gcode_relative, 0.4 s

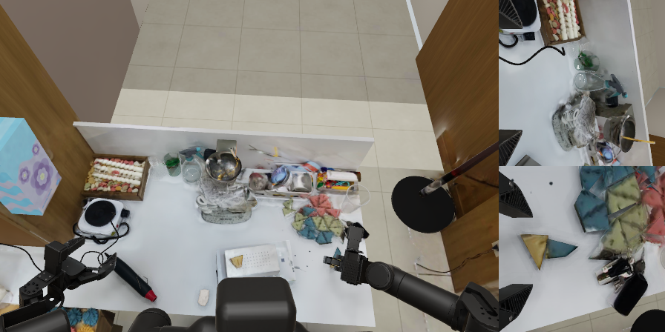R 317 -328 54, 29 -6 -96, -19 -98 0, 81. L 265 440 315, 76 -30 -58, -37 -93 0, 108. Camera -6 7 1316, 49 2 -87, 6 -100 1

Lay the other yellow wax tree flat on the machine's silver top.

T1 G91 G1 X10.9 Y-1.0 Z-21.7 A0.2 B0.2 C-1.0 S70.1
